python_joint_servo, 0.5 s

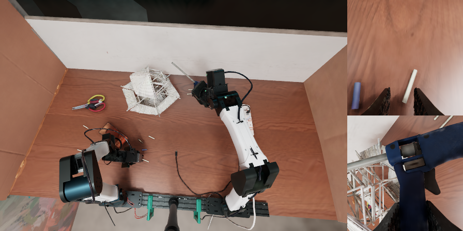R joints 18 109 107 -47 -13 57, 475 -63 263, 55 40 -74, -37 -67 -64, 23. L joints 17 97 34 -44 48 115, 196 187 29, 5 -76 -65, -100 -5 -2, 20. Camera 66 9 914, 40 3 -92, 7 -100 0
right.servo_j([0.317, 1.895, 1.873, -0.824, -0.221, 1.003])
right.gripper.move(0.023)
left.servo_j([0.305, 1.689, 0.589, -0.769, 0.838, 1.999])
left.gripper.move(0.020)

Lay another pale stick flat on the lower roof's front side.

right.gripper.move(0.000)
left.servo_j([0.279, 1.752, 0.555, -0.671, 0.849, 1.952])
